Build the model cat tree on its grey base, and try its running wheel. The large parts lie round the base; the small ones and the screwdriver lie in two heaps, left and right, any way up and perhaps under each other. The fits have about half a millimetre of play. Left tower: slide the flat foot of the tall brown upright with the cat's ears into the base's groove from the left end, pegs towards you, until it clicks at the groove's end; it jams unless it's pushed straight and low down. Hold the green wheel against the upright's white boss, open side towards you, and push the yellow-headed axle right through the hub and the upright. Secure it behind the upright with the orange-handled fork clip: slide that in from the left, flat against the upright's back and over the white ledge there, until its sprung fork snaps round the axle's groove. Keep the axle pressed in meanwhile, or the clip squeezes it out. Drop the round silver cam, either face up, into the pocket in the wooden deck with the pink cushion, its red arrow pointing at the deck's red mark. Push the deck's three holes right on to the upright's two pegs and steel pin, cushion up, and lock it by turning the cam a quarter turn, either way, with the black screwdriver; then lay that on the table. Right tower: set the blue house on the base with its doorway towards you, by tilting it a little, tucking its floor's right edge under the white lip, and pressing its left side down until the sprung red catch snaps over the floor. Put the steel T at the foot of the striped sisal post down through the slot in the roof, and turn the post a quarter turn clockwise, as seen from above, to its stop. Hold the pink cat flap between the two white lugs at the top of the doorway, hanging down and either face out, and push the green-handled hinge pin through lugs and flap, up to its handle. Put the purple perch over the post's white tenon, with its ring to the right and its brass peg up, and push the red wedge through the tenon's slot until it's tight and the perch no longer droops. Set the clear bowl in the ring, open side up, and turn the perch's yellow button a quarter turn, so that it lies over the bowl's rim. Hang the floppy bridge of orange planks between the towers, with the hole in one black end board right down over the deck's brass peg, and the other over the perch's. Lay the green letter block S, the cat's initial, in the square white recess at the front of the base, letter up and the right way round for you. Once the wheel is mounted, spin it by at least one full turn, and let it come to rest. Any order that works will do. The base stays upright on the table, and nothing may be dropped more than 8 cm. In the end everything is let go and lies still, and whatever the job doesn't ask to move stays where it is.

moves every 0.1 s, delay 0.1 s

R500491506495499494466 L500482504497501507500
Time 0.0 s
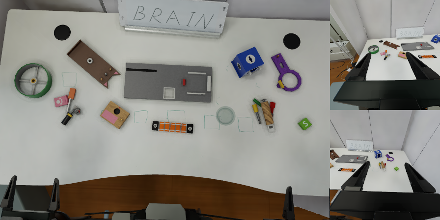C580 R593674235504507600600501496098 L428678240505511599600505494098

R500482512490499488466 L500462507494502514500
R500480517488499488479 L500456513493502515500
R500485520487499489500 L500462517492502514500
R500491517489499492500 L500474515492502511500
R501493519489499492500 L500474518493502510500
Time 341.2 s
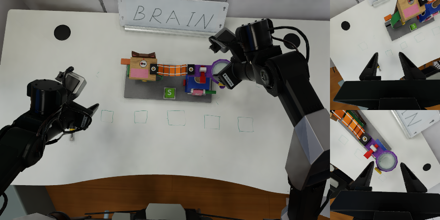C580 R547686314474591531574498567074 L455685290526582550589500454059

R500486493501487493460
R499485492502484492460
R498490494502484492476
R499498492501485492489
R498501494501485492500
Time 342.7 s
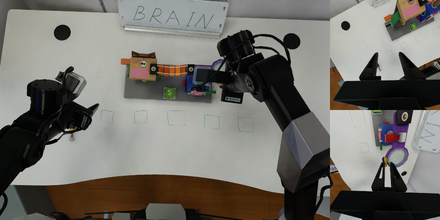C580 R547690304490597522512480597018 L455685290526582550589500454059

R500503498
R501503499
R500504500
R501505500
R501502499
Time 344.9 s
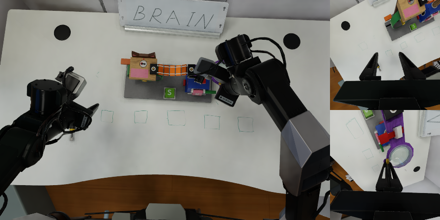C580 R547693303491597521549486586006 L455685290526582550589500454059

R499498501497533508494
R499498501497533508495
R499499501497533508495
R499499501497533508495
R500499501497532507495
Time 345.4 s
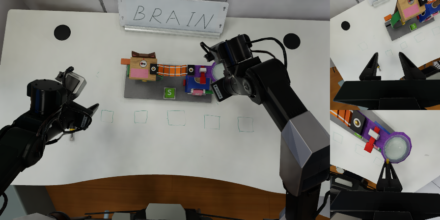C580 R547693303491597521591500541006 L455685290526582550589500454059

R500499501497533507495
R499499501497533508495
R498499500499519505495
R498499500500504502495
R499498501
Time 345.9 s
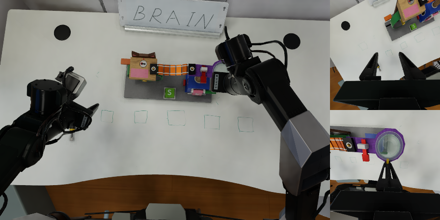C580 R548693303492597521599509494006 L455685290526582550589500454059

hold
R498499501
R498499500
hold
R499499501500500501515
R499499501500500501515
R501500500501500500511
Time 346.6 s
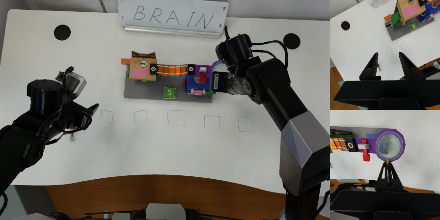C580 R547693304490597522599511495013 L455685290526582550589500454059

R502502498
R502501498
hold
hold
R501495498
R500489496
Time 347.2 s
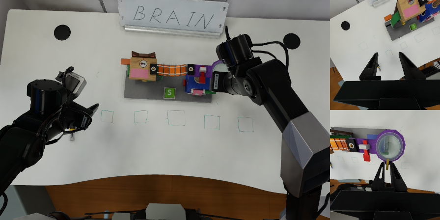C580 R547692303490597522599511495019 L455685290526582550589500454059

R500484496
R499482496
R499488498
R499495499
hold
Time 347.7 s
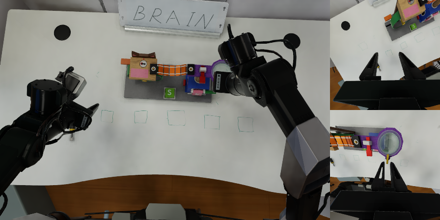C580 R547687302490597522599511495019 L455685290526582550589500454059

hold
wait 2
R505490488500500500540
R510480475500500500540
R513471468500500500526
R513467467501500501507
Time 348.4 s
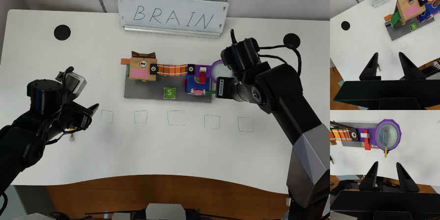C580 R549683296491597521599511495056 L455685290526582550589500454059

R508478480
R504489492
R501498499
hold
hold
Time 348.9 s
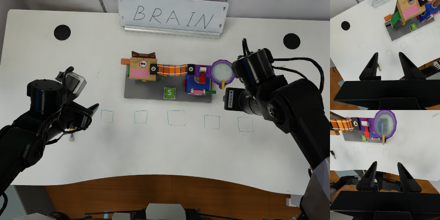C580 R552676289490597523599512495059 L455685290526582550589500454059

hold
hold
hold
hold
hold
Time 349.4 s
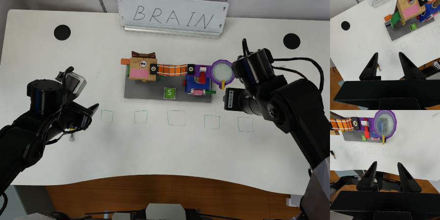C580 R552676289490597522599512495059 L455685290526582550589500454059

hold
hold
hold
hold
hold
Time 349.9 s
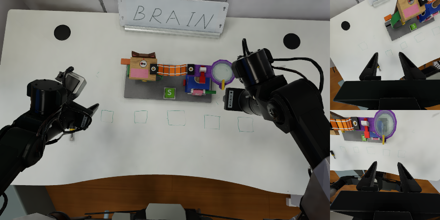C580 R552676289490597522599511495059 L455685290526582550589500454059

done
